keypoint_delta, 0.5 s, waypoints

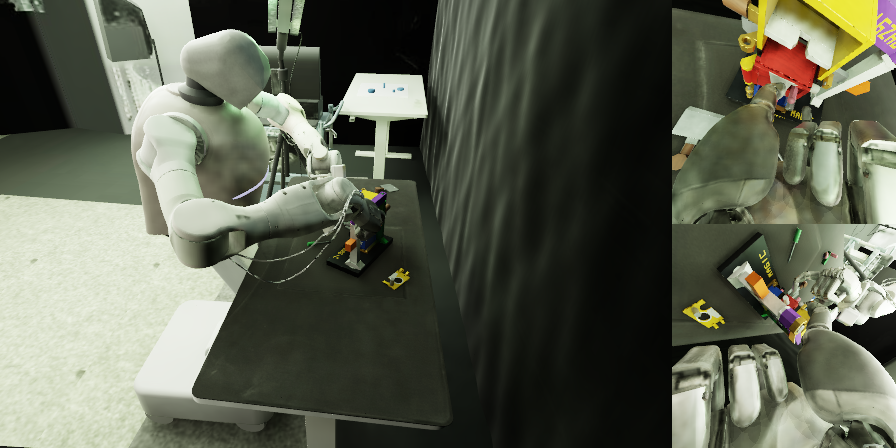R 64 616 973, -18 82 55, -95 -29 13, 94, tips -67 -41 197, -70 -153 196, -28 -79 96, -7 -84 89, 10 -90 78. L 38 696 1137, 76 38 -52, -64 32 -70, 41, tips -46 69 196, -45 119 196, -25 77 97, -6 79 93, 13 85 83. Camera 816, 0 53 85, 100 0 0

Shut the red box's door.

R499500500507501499498500501t500499500i500500500r500500500 L501499497498504499504502506t500501500i500499500m500500500r500500500l500500500
